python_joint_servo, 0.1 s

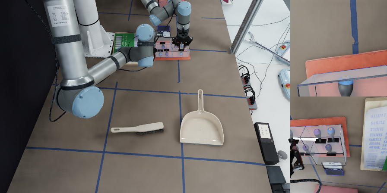R joints 40 -77 104 -23 123 179, 408 -153 225, 11 75 -65, -99 4 -12, 38. L joints -36 -162 -42 -110 -110 28, 618 -44 43, 10 0 -99, -99 5 -10, 27. Camera 417 -1132 1000, -3 57 -82, 100 6 1
right.servo_j([0.694, -1.338, 1.817, -0.403, 2.143, 3.122])
right.gripper.move(0.038)
left.servo_j([-0.635, -2.823, -0.732, -1.915, -1.913, 0.492])
left.gripper.move(0.027)

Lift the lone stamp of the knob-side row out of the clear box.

right.gripper.move(0.037)
left.servo_j([-0.625, -2.849, -0.640, -1.986, -1.906, 0.490])
left.gripper.move(0.025)
